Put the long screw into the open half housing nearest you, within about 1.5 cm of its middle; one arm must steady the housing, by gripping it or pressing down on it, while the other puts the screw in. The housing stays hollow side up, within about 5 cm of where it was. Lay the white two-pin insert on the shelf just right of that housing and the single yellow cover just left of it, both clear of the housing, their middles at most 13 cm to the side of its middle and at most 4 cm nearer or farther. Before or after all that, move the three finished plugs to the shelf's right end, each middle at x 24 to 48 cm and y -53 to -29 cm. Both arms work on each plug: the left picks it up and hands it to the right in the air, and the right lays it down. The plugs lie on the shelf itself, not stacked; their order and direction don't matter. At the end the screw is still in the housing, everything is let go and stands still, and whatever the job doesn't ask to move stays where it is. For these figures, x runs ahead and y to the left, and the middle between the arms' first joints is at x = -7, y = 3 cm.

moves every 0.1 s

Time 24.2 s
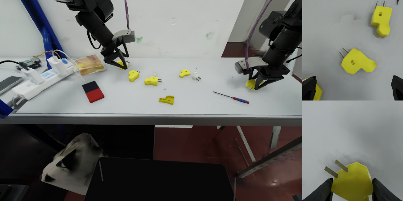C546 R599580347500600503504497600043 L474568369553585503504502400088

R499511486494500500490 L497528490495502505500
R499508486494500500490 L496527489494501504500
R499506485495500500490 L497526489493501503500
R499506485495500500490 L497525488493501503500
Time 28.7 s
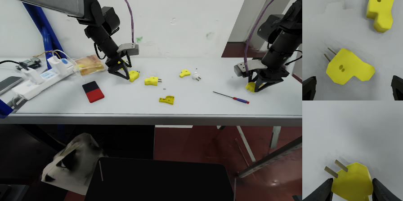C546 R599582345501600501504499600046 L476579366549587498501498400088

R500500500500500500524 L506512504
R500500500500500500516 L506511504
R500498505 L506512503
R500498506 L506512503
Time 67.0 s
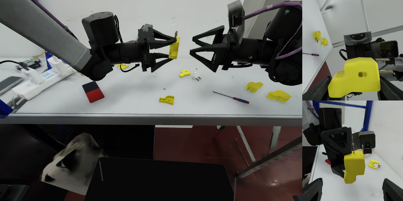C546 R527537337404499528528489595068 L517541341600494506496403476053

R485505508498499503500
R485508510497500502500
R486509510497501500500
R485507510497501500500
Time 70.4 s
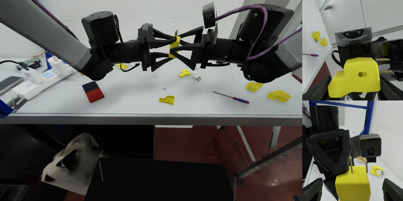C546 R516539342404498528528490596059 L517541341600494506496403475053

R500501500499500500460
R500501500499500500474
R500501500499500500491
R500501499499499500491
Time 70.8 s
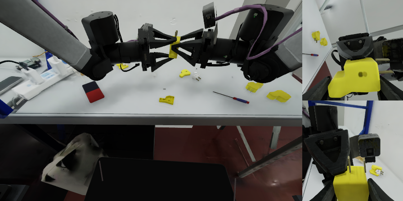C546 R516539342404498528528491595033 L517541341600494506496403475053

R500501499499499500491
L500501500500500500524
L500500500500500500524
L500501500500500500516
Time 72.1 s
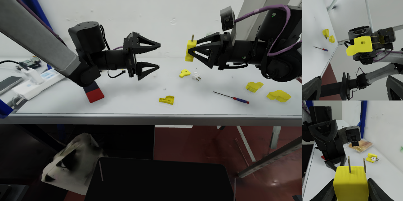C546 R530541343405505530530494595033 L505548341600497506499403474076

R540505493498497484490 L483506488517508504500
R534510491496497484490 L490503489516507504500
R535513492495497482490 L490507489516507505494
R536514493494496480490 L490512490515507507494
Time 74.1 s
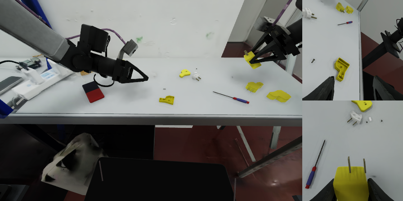C546 R586556352444581520524493597032 L496564335596526485502445417045

R538518492490498482490 L493510494513506506494
R540519491489498481490 L493511494514506507494
R535517491490498484490 L494510494512506506500
R537519491490498483490 L494511493513506507494
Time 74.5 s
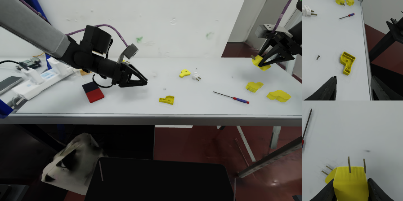C546 R597561354459590515524494597032 L495567335593532484500457410038

R539520490489498482490 L495513492514506507494
R534517491490498484490 L496512492512505507500
R537519491490498482490 L496513492513506507500
R539521491489498481490 L498513492514507508500
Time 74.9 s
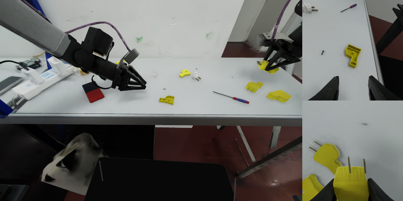C546 R607566355475596510523496597032 L494571335591539486498471404034

R534519491490498483490 L499511492512506507500
R532522491490498484490 L500512491511506507500
R528522489490498485490 L500513491510505507500
R526521492491498485490 L500513491509505507500
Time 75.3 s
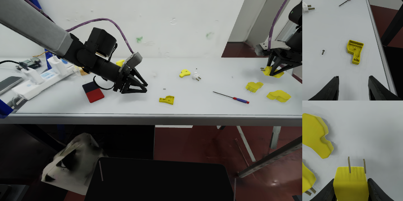C546 R616573356491600504523499597032 L495574334588546487494484401034

R523518492492498487490 L500511492507505506500
R516516493494498491490 L500510493506504506500
R510513493496498495490 L500510493505504505500
R506512493497498498490 L499511492504503505500
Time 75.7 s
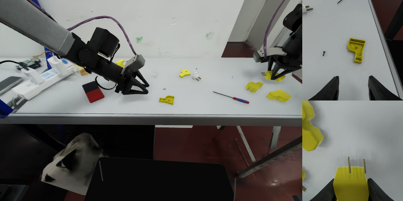C546 R620577357500600501523499597032 L496575334586550489491494401034

R503513491496498499490 L499511491502503505500
R502516488495498500490 L499510491502503505500
R502518486494498500490 L499510491501503505500
R501518486494498500490 L499510491501503505500
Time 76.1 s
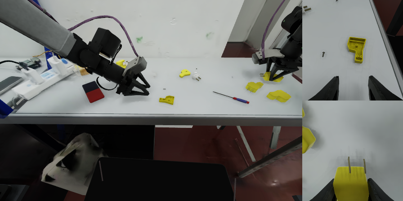C546 R620579358500600502523498597032 L497576334585552490489499401034

R501515487494498500490 L499509492500503505500
R501512487495498500490 L498509492499502504500
R501509486495498501490 L497509492498502504500
R501508485494498501490 L496509491497501504500
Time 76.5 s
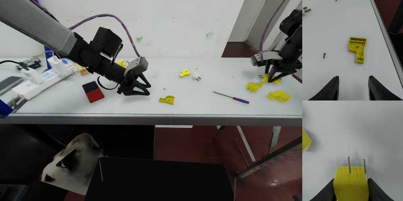C546 R620581358501600503523497597032 L498576334584553491488502401034

R501506486494498501490 L496509491496501504500
R500506486494498501490 L496509491496501503500
R500506486494498501490 L497509490495502503500
R500506486494498501490 L497508490495502503500
R500506486495498501490 L497508490495502503500
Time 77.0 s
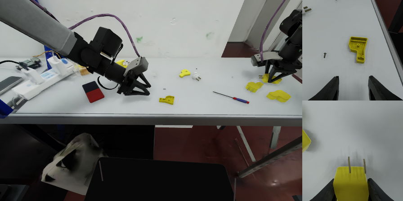C546 R621581358501600502523497597032 L498576334584553492489503401034

R500505486495498501490 L496508490495501503500
R500505486495498501490 L496509490495501503500
R500504488495498501490 L496509490495501503500
R500504489495498501490 L496509490495501503500
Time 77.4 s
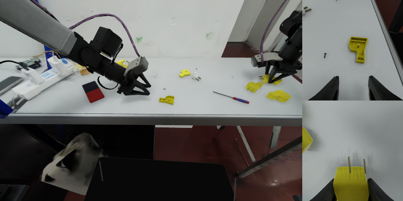C546 R621582357501600502522498597032 L498576334584553492489503401034

R500504489495498501490 L496509490495501503500
R499504489495499501490 L496509490495501503500
R500503489496499500490 L496509490496501503500
R500502489496499500490 L497508491496501502500
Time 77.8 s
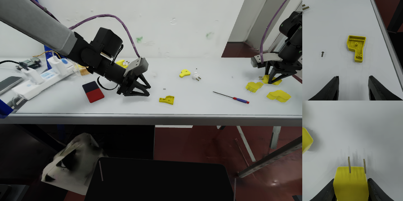C546 R621582357501600501522499598032 L497577334583554491488501401034

R500502489496499501490 L497506493497501502500
R500502489496499501490 L497506494497501501500
R499502489496499501490 L497506495
R499502489496499501490 L498505495
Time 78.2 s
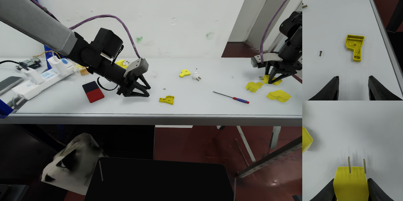C546 R621582357501600501522499598032 L497577333583555490488500401034

R499502489496499501490 L498505495
R499502489496499501490 L498505495
R499502490496499501490 L498505495
R499502490496499501490 L498505495
R499501491497499500490 L498505495
R499501492497499500490 L498505496
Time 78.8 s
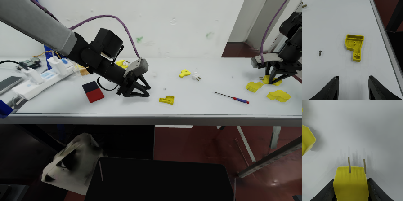C546 R621582356500600500522500598032 L497577333583555490488500401034

R499501492497499500490 L498504496
R500501492 L498504496
R500501492 L499504496
R499501492 L499504497
R499501492 L499503497
R499501492 L499504497
R499501492 L499503497
R499501492 L499504497
R499501493 L499503497
R500501493 L499503497
R500501493 L499503497
R500501496499500500524 L499503497
R500500500500500500524 L499503497
R500484501501500500517 L499503497
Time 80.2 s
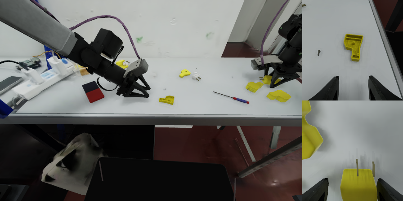C546 R620583354500600497521502598055 L497577332583555489488499401034

R501466506 L499504498
R501460508503500499500 L499503498
R490454509505500500500 L499502499
R479452507506500502500
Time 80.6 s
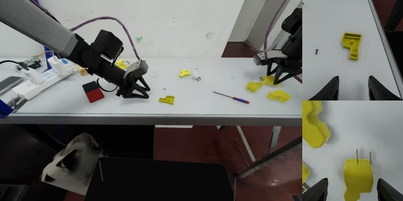C546 R620577354500600496521504598056 L497578332583555488487498401034

R474454504505500503500
R463461506506500505500
R456469506506500506500
R452476504506501508500
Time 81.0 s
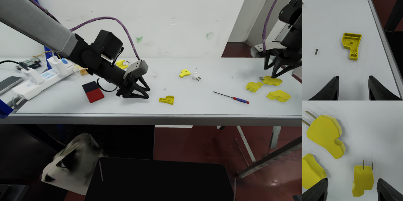C546 R610570353497600496518504598056 L497578332583555488487498401034

R449480503506501509496
R449483502505502509500
R450483503506502509500
R449484505507502509494
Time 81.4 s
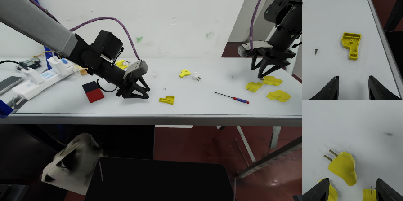C546 R596569351491599495515506599051 L497578332583555488487498401034

R449484506507502510494
R449483508508503510500
R449484508508503511493
R448485507508503511493
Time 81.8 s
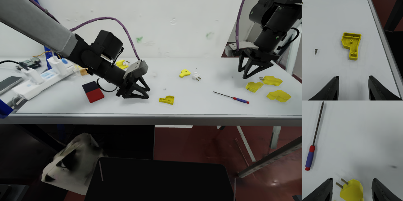C546 R582569349485599495514507599042 L497578332583555488487498401034

R447484508508502511500
R446485509508502511494 L508504499500500500505
R446485509508502511494 L516507498501500500505
R447486508507502512500 L523509498
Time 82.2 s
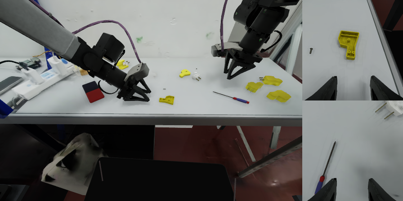C546 R567569348479598497512506599035 L498581330582555486486496401038

R446486507507502512493 L524505501
R445487507507502512493 L523500508503498499500
R445489507506502512500 L520496513504497498500
R445491507506502513495 L518494515505496498500
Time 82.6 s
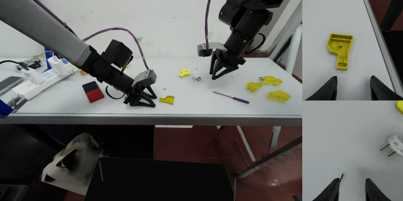C546 R553569346472596499510504599028 L503584328582555484484495401038

R445493508505502513495 L515496512504496499500
R445495508504502512500 L514496511504497499500
R443499508504502512500 L513497511504497499500
R443501509504502512500 L511498510503497500500
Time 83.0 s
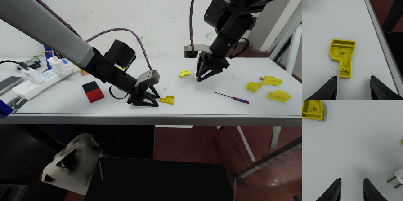C546 R542570344467594499509504599024 L505584328582555484484496401038

R445499511505502513500 L509498509503497500500
R456495513505502512500 L508498509503497500500
R461494514505502511500 L507498509502497500500
R464495515505502511500 L506498509502497501500
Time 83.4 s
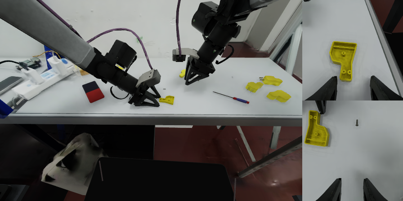C546 R531573344462592499509504599024 L506584328582554485484497401038

R465496514504501510500 L506498509502497501500
R466497512504501510500 L506498508502497501500
R469495512504501509500 L505498508502497501500
R472494511504501509500 L505498508502497501500
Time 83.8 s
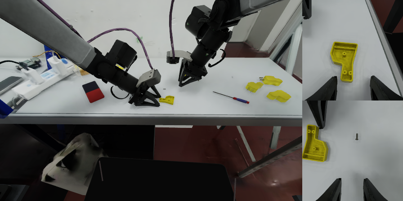C546 R526575344459591500509504599024 L506584328582554485484497401038

R474494511504501508500 L505498508502497501500
R474494511504501508500 L505498508502497501500
R474494511504500508500 L505498508502497501500
R475493511504500508500 L504498507502497501500
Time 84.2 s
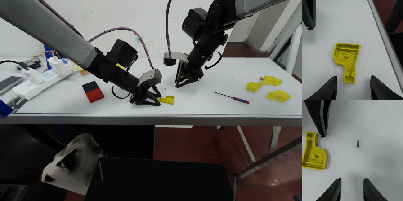C546 R523576344458591500509504599024 L507585329582555487485498401038

R478492512504500508500 L502498505
R480490511504501508500 L502498503
R482490511504501507500 L501498503
R482490511504500507500 L501498502
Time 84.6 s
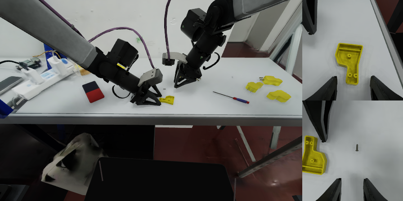C546 R522576344457590501510504599024 L508585330582556487486498401038

R483490510503500507500 L501498502
R483490510503500507500 L501498502
R483490510503500507500 L501498502
R484491509503500506500 L501498502
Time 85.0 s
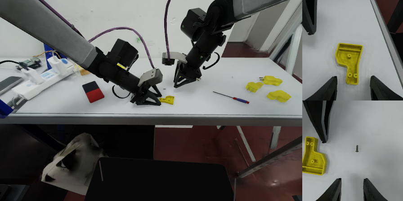C546 R522576344457590500509504599024 L508585330582556488486498401038

R484491510504500506500 L501498502
R484491510504500506500 L501498502
R484491510503500506500 L501498502
R484491509503500506500 L500498501
R484491509503500506500 L500498501
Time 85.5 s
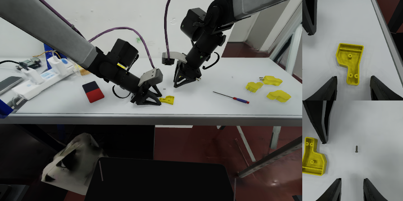C546 R522576344457590501509504599024 L508585330582556488487498401038

R485491509503500506500 L500498501
R484491509503500506500 L500498501
R485491509503500506500 L500498501
R484491509503500506500 L500498501
R484491509503500506500
R485491509503500506500
R484491509503500506500
R485491509503500506500 L487490502
R484491509503500506500 L473482504
R484491509503500506500 L462474503
R485491509503500506500 L454466504
R485491509503500506500 L469470500500503497500
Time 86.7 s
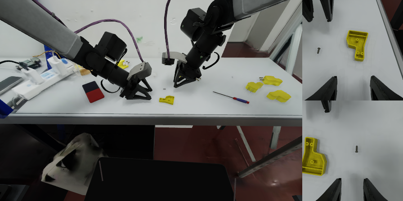C546 R522576344457590501509504599024 L497579334582557492491499400038

R484491509503500506500 L484481492499505497500
R484491509503500506500 L494493487498505498500
R484491509503500506500 L497497484497505499500
R484491509503500506500 L498496486498504499500
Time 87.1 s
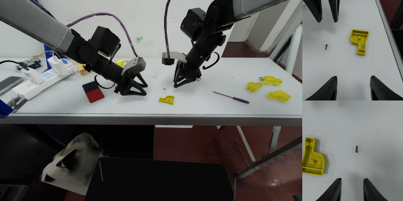C546 R521576344456590501509504599024 L495577335582557492491500400038

R484491509503500506500 L499495488498504498500
R486492508503500505500 L499494489498504498500
R491495505502500504500 L499494489498504498500
R495498503 L499494489498504498500
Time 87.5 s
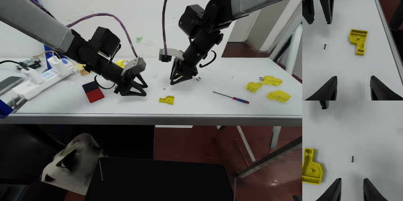C546 R518574346453588503509502600024 L495577335582557492491499400038

R498499502 L499494490499504498500
L499494490499504498500
L499494491499503498500
L499494492499503498500
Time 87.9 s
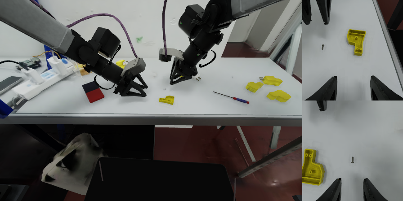C546 R518574346452588503509502600024 L495577334582556490489499401038

L499494492499503499500
L500493493500503499500
L500493494
L500493495
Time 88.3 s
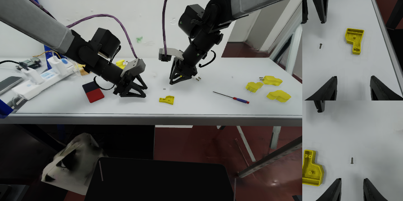C546 R518574346452588503509502600024 L494578333582557490489498401038

L500492495
L500492495
L500492495
L500492495
L501492495
L500493496
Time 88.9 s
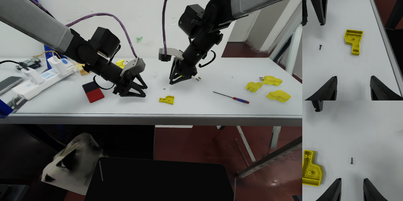C546 R518574346452588503509502600024 L494577333582556489488499401038

L500495496
L500498497
L500498497
L500498497
L500498497
L500498497
L500498497
L500498498
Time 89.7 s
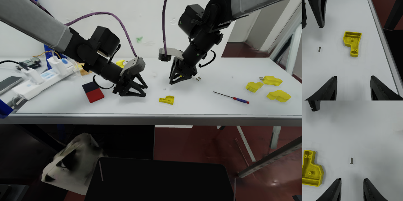C546 R518574346452588503509502600024 L494576332582556489487499401038

hold
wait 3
L509505499
L519510499
L518510500
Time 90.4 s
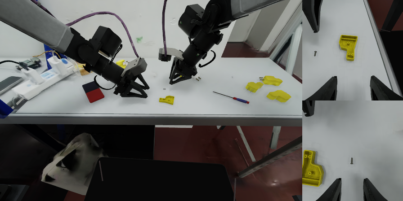C546 R518574346452588503509502600024 L496575331582555487485499401038

L520514504
L518519509500496500500
L519521510500496501500
L514518510500496501500
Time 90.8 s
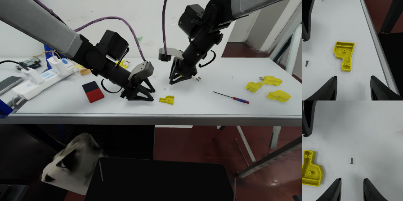C546 R518574346452588503509502600024 L502578328582554485483498401038

L514516510500496501500
L512514512501496501500
L512516512501496501500
L512517510501496502500
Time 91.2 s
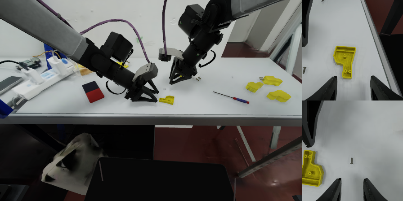C546 R518574346452588503509502600024 L505579328583554485484498401038

L511517509501496502500
L511517510501496502500
L510516511501496501500
L508515511501496501500
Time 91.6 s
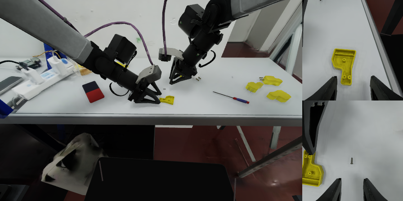C546 R518574346452588503509502600024 L507580328583554485483498401038

L505513511501496501500
L504512511501496501500
L504512510501496501500
L503512510501496502500
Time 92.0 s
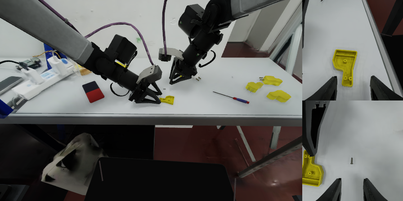C546 R518574346452588503509502600024 L507581328583554486484498401038

L503513510501496502500
L503513509500497502500
L503513509500497502500
L503513509500497502500
L503513508500497502500
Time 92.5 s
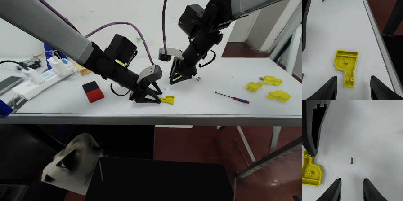C546 R518574346452588503509502600024 L508580329583554486484499401038

L502514508500497502500
L502514508500497502500
L502514508500497502500
L503516510500497502500
L504519511500497502500
L503518510500497502500
L502509507500497501500
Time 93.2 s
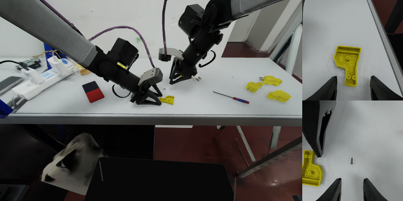C546 R518574346452588503509502600024 L508584329582555486485497401038

L501501505501497501500
L501500505
L501500505
L501500505
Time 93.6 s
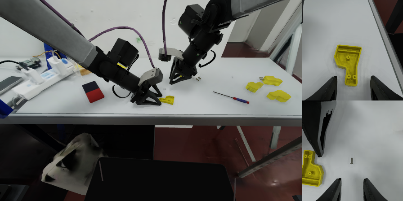C546 R518574346452588503509502600024 L508584330582555486485497401038

L501500505
L501499504
L502499503
L502499503
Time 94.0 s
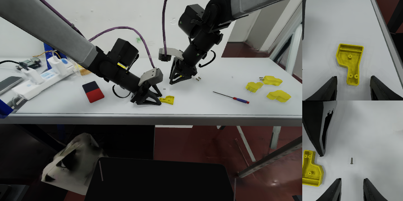C546 R518574346452588503509502600024 L508584330582556487487497401038

L501498503
L501498503
L501498503
L501499503
L501498503
L501498503
L501499503
L501498502
R495509500501502504500 L501499501501500499470
R492515500501504507500 L500499501500500500470
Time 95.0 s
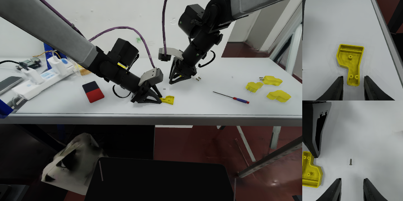C546 R517575347451587504510501599024 L508584330582556488487498401019

R490520499501505509500 L500500500500500500485
R491514499501504507500
R489508502502502506500
R488506503502501504500 L499500500500500500495
